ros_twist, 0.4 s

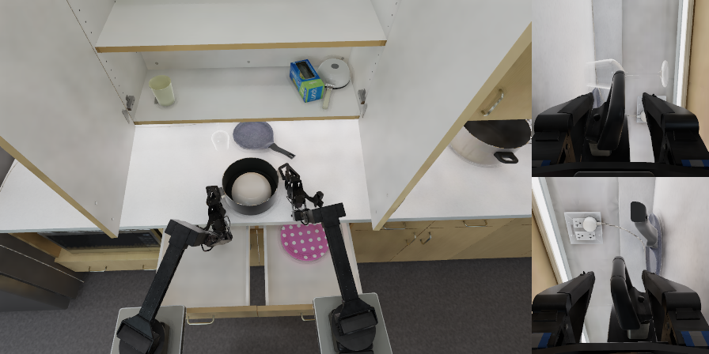R 639 -183 94, 100 10 2, 2 0 -100, 49. L 550 142 93, 96 28 0, 0 -1 100, 50. Camera -86 -48 1179, 54 -3 -84, -7 -100 -1

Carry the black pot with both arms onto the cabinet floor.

right_twist: {linear: {x: 0.000, y: 0.000, z: -0.002}, angular: {x: -0.02, y: 0.00, z: -0.01}}
right_gripper: {position: 0.000}
left_twist: {linear: {x: 0.001, y: 0.001, z: 0.000}, angular: {x: 0.02, y: 0.00, z: 0.01}}
left_gripper: {position: 0.000}
